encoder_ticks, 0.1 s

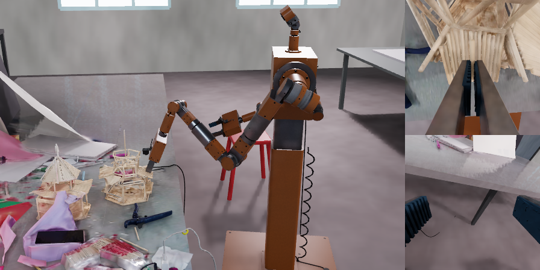R joints 68 -69 -85 -118 14 29 -9, 378 -386 80, 92 2 -38, 14 -95 28, 88. L joints -119 -106 111 -98 16 111 -25, 580 251 125, 37 5 -93, 14 -99 0, 3. Torso joints 131. Base. Camera 159 1979 920, 11 -93 -34, -99 -11 0
2821,1267,1084,703,2204,2376,1948,88,699,845,3316,936,2228,3307,1759,3,131,0,0,2048

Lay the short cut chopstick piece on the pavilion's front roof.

2821,1267,1084,703,2204,2376,1948,88,700,846,3315,939,2228,3302,1758,0,131,0,0,2048
